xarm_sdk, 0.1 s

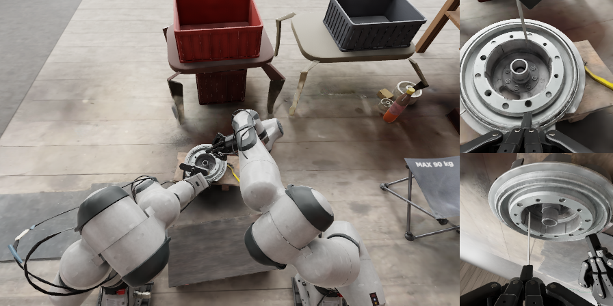R 488 72 238, 6 80 -59, -93 -16 -32, 3. L 400 105 136, 64 -21 -74, -30 -95 1, 0. Camera -137 -19 1177, 55 0 -84, 1 -100 1
right.set_servo_cartesian([488.4, 71.9, 238.3, -151.7, 47.8, -58.4])
right.set_gripper_position(24)
left.set_servo_cartesian([400.0, 105.2, 135.6, 179.2, -42.3, -17.2])
left.set_gripper_position(0)

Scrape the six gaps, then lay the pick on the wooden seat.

right.set_servo_cartesian([494.2, 70.5, 218.6, -151.4, 47.8, -58.1])
right.set_gripper_position(0)
left.set_servo_cartesian([398.9, 108.0, 130.7, 180.0, -41.6, -17.2])
left.set_gripper_position(3)
